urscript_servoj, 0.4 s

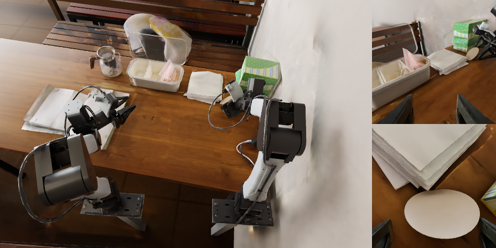R joints -4 108 58 -2 -22 -39, 451 -200 38, 60 33 -73, 62 -77 16, 85. L joints 25 78 20 45 68 16, 320 204 171, 72 -69 -8, -69 -71 -9, 44. Camera -148 -18 823, 52 1 -86, 6 -100 3
servoj([-0.0714, 1.8828, 1.0167, -0.0417, -0.3783, -0.6743]) # right
rq_move(34) # right
servoj([0.4284, 1.3555, 0.3557, 0.7933, 1.1835, 0.2834]) # left
rq_move(141) # left

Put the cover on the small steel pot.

servoj([-0.0499, 1.9442, 1.0618, 0.0100, -0.3545, -0.6462]) # right
rq_move(35) # right
rq_move(139) # left
